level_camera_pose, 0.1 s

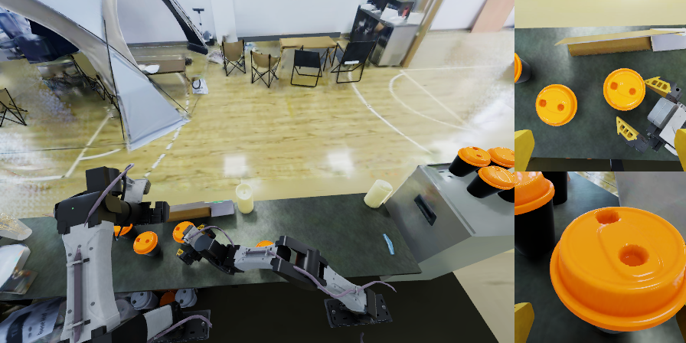R -285 787 313, -79 38 49, 52 -1 85, 94. L -353 554 304, -4 89 45, 100 0 8, 94. Camera 850, -1 76 65, 100 2 0
R429697328421538549552499585094 L412638326496589545600500508094

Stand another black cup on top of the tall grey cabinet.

R427699331421537549552500585094
